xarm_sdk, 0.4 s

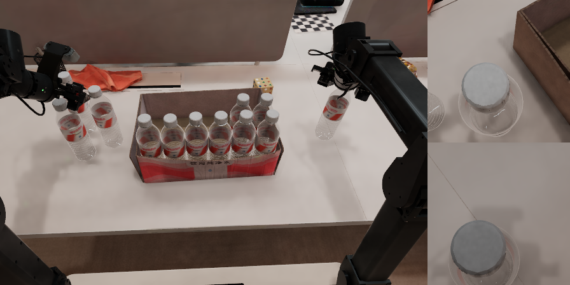R 464 -378 230, 56 -42 -71, -60 -80 1, 53. L 438 312 243, 62 -32 -72, -45 -89 1, 54. Camera -119 8 714, 64 -4 -77, -5 -100 1
right.set_servo_cartesian([464.2, -377.8, 230.4, 179.5, -44.4, -36.4])
right.set_gripper_position(520)
left.set_servo_cartesian([437.7, 311.9, 242.9, 179.6, -44.1, -26.4])
left.set_gripper_position(525)

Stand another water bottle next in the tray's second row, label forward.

right.set_servo_cartesian([489.9, -395.6, 215.0, 179.9, -44.9, -36.7])
right.set_gripper_position(39)
left.set_servo_cartesian([437.7, 311.9, 242.8, 179.6, -44.2, -26.4])
left.set_gripper_position(532)
